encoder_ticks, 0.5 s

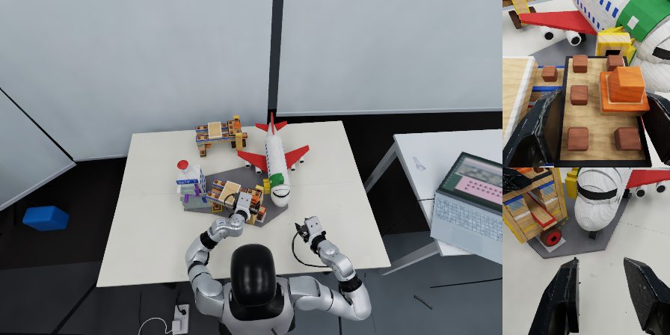R joints 17 -58 -48 -50 88 57 -6, 246 -197 177, 83 32 -46, 36 -93 0, 37. L joints -62 32 -32 -15 -88 53 56, 366 -12 165, 79 -40 -47, -44 -90 2, 63. Camera -83 6 1153, 52 -3 -85, -9 -100 -2
2244,1384,1499,1481,3044,2692,1982,37,1344,2408,1686,1883,1048,2648,2686,63

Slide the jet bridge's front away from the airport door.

2244,1384,1499,1480,3044,2692,1982,39,1345,2406,1687,1883,1047,2649,2692,80
